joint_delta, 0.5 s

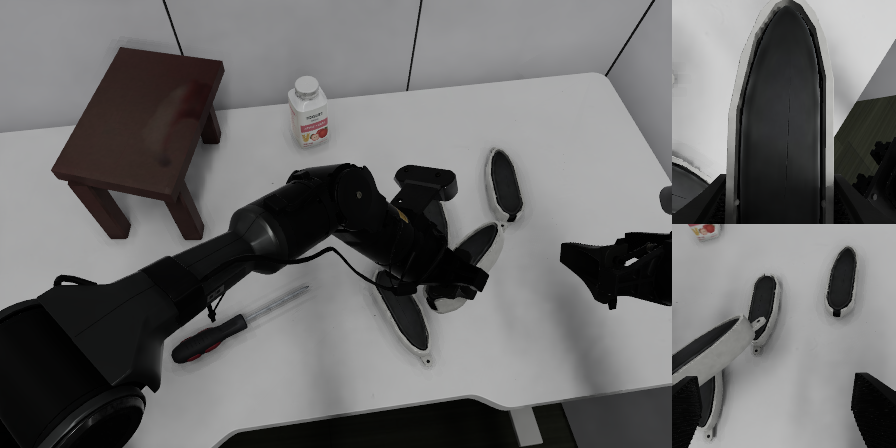R joints -13 48 -36 32 47 -31, 238 -273 244, 69 25 -68, 14 -97 -21, 78. L joints -49 117 -93 -37 49 13, 259 -133 156, -9 -63 -77, -63 -57 53, 50. Camera 29 29 693, 52 -6 -86, -11 -99 0

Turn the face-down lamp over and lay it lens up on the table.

R470490524433471431501 L441590399625517599486
